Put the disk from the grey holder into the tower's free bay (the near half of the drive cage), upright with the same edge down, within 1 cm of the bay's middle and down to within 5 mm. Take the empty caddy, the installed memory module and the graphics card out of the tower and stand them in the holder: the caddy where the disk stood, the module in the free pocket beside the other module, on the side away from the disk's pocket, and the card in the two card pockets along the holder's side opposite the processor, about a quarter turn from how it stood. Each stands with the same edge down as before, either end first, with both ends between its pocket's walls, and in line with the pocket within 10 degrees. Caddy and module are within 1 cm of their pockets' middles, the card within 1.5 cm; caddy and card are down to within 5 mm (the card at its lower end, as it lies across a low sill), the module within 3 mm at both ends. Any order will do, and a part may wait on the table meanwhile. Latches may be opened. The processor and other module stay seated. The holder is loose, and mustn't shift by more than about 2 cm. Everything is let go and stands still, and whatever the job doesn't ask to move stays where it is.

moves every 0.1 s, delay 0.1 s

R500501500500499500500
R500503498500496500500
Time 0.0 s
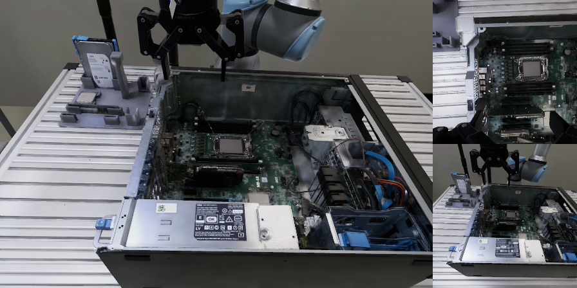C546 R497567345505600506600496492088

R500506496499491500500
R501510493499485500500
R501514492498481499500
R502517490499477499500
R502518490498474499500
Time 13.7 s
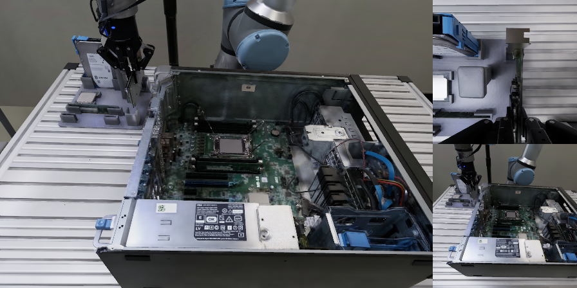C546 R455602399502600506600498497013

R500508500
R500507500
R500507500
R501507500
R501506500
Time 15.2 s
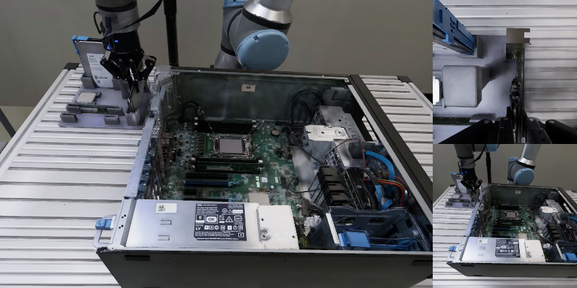C546 R455609399502600506600498497013

R500503500
R500503500
R501503500
R501503500
R501503500
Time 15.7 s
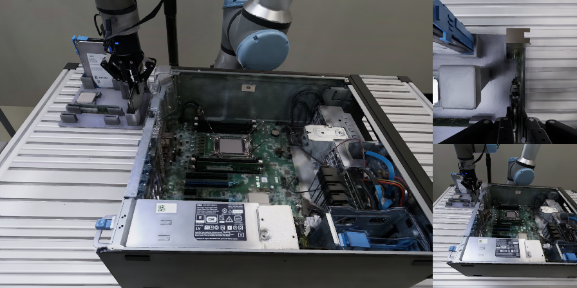C546 R455610399502600506600498497013

hold
hold
hold
hold
R500500500500501500514
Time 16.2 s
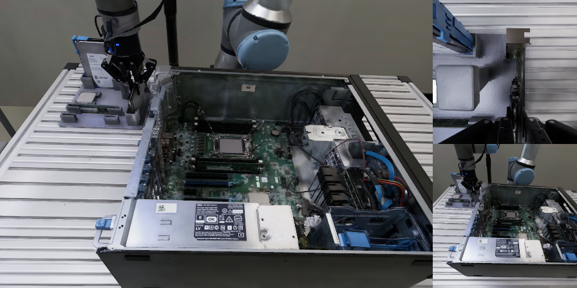C546 R455611399502600506600498497013

R500499500500501500509
R500499500500500500509
hold
R499493500
R499487500
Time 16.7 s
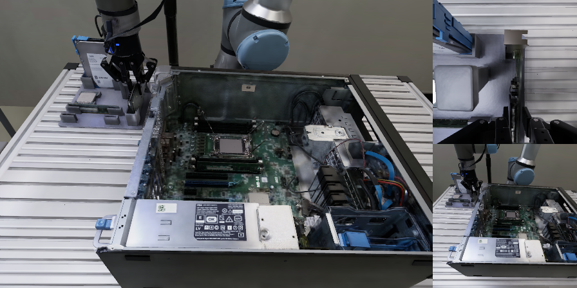C546 R456611400502600506600498497022

R499482500
R500482500
R500486500
R499486500500500500494
R499486500500500500494
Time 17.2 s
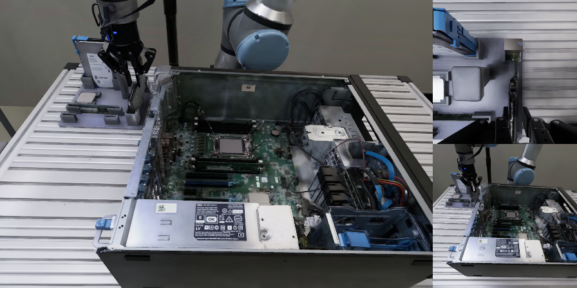C546 R456604400502600506600498497022

R499488500500500500494
R500495500
hold
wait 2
R499491500
R498470500
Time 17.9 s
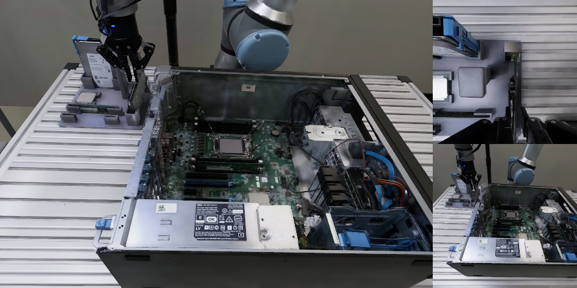C546 R455601400502600506600498497016

R499451500
R500453500
R501474500
R501493500
hold
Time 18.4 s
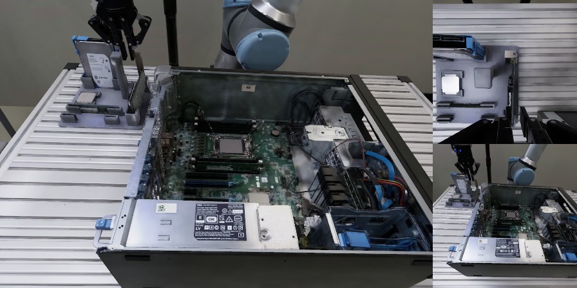C546 R455586399502600506600498497016

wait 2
R500499497
R499497489500496500500
R498494476499491500500
R499491462499486500500
R502489449499482500500
R506488437499478500500
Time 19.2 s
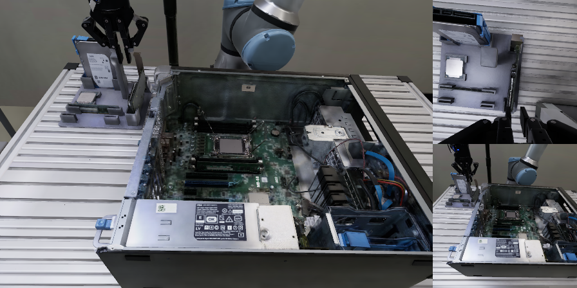C546 R455583390501600505600498509016

R513487425499474500500
R522487415499472500500
R533488407499470500500
R546491403499469499500
R560492400499467499500
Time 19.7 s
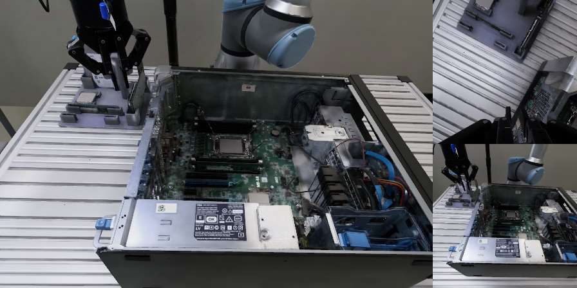C546 R461578358499600504589499545016

R575495402499467499500
R588497406499467499500
R600500414499468499500
R607501424499468499500
R612504437499470499500
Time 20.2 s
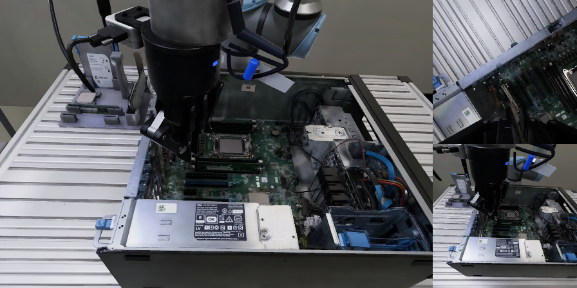C546 R500576310499600502551499586016

R611505449500472499500
R606506462500476499500
R596506473500479499500
R581506483500483499500
R562505489500487499500
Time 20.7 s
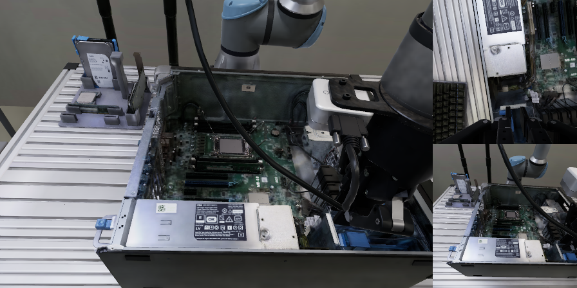C546 R547578290500600500514500599016

R538504495500492500500
R517502498500496500500
R504501499
hold
hold
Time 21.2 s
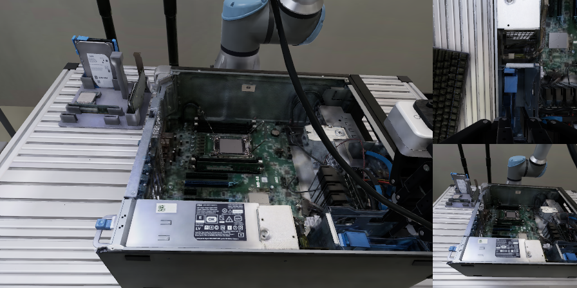C546 R560579288500600500504500600016

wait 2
R500502500
R500503500
R500508500
R500511500
R500513501
R500511501
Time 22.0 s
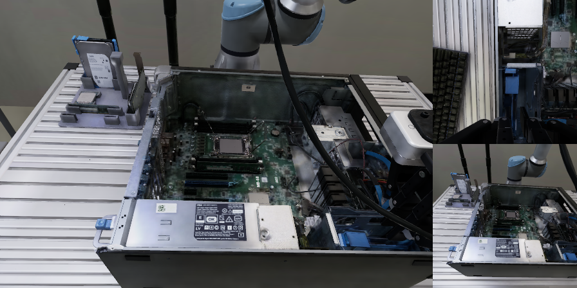C546 R560581288500600500504500600016

R500510501
R500509500
R500509501
R500508501
R500507501
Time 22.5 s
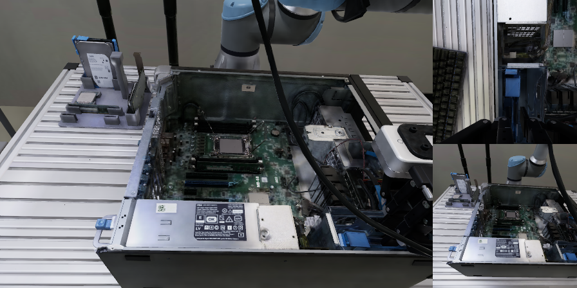C546 R560585288500600500504500600016

R500506500
R500506501
R500506501
R500505501
R500505501
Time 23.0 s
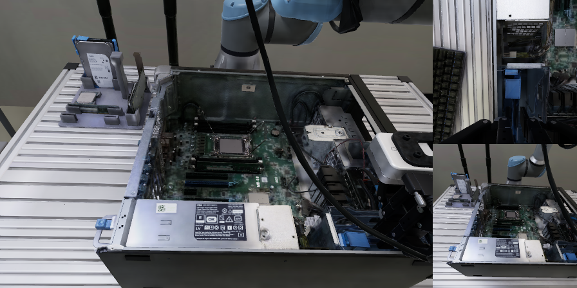C546 R560588288500600500504500600016

R500504501
R500505501
R500504500
R500504501
R500504501
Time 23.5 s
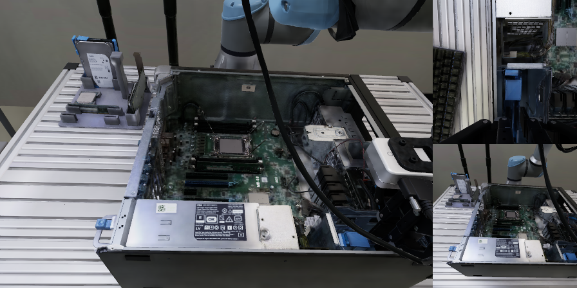C546 R560589288500600500504500600016

R500504501
R500504500
R500504501
R500504501
R500504501
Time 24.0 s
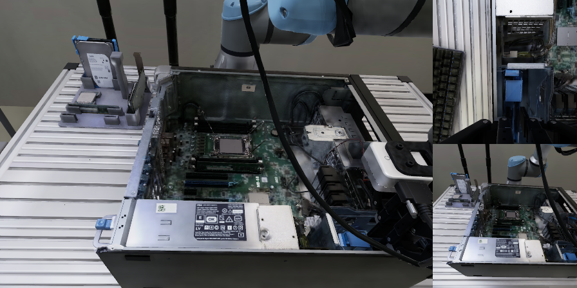C546 R560590288500600500504500600016

R500503500
R500502501500500500484
R500501501500500500484
R500501501500500500485
R500500501500500500492
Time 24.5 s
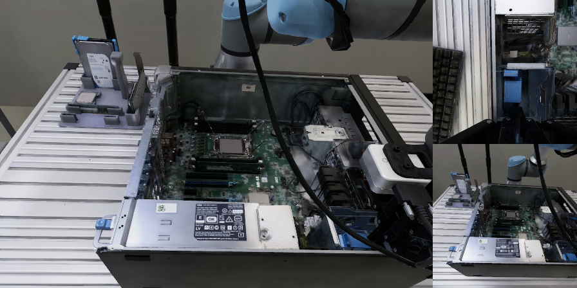C546 R560591288500600500504500600009

R500500501500500500492
R500500501500500500492
R500499500
R500497500
R500491500
R500486499
R500482498
R500482499
R500482500
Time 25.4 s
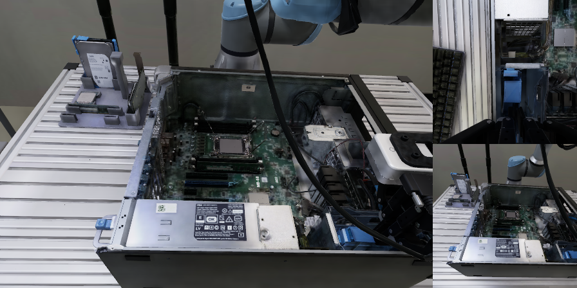C546 R560587288500600501504499600009

R500482501
R500482501
R500481501
R500481501
R500481501
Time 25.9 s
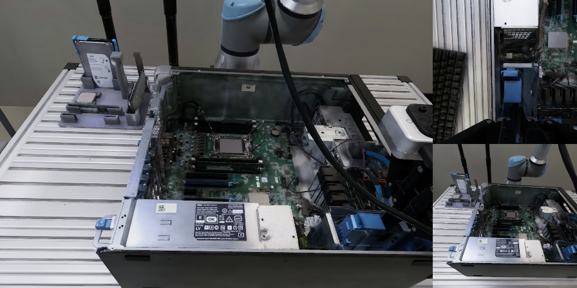C546 R560580289500600501504499600009

R500484501
R500484499
R500483499
R500481498
R500481499
